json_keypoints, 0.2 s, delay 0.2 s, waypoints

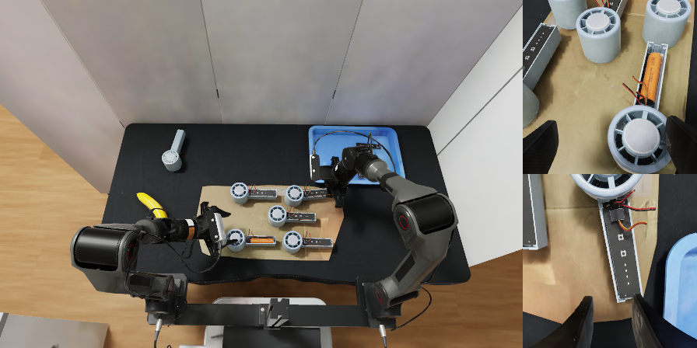R 314 -181 86, 1 13 -99, 100 -1 1, 25. L 182 130 93, 24 -73 -63, -96 -28 -5, 78. Camera -110 30 1013, 46 1 -89, 2 -100 0
{"right": {"points": [312.1, -196.3, 204.6, 291.2, -180.9, 85.4, 336.0, -181.4, 85.9]}, "left": {"points": [152.3, 218.5, 169.5, 134.6, 116.7, 91.3, 228.7, 144.2, 95.7]}}

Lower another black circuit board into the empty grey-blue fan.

{"right": {"points": [342.1, -242.9, 197.8, 320.5, -228.2, 78.5, 364.9, -228.2, 78.8]}, "left": {"points": [146.8, 216.2, 160.1, 116.7, 116.3, 83.4, 212.4, 133.3, 85.3]}}
